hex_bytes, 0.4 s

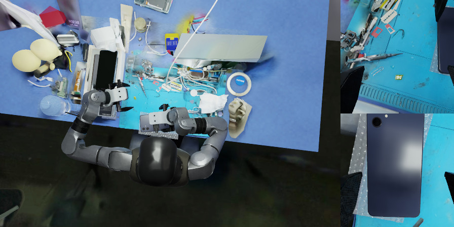R -36 1349 25, -42 91 -7, -10 3 99, 81. L -160 1282 115, 70 71 11, 17 -2 -99, 82. Camera 1409, 0 100 4, 100 0 0

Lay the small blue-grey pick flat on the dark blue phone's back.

80D7FA801800800800001800800800800800800000
